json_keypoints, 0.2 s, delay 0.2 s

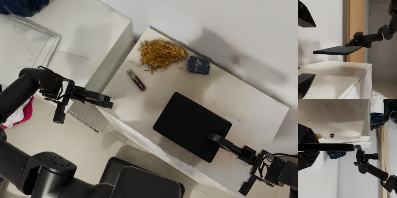R 338 -167 130, 17 98 -14, 1 14 99, 15. L 317 231 118, 14 -99 -1, 0 1 -100, 90. Camera 150 10 1200, 21 9 -97, 38 -93 0
{"right": {"points": [318.4, -284.3, 146.7, 338.0, -169.4, 112.9, 338.5, -164.6, 148.0]}, "left": {"points": [300.0, 350.2, 118.4, 317.5, 231.8, 62.8, 317.1, 231.1, 172.7]}}

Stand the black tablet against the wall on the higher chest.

{"right": {"points": [334.8, -323.1, 174.8, 359.7, -212.2, 134.9, 360.6, -207.3, 154.3]}, "left": {"points": [277.2, 390.9, 122.0, 311.0, 276.2, 59.7, 311.9, 275.6, 182.6]}}
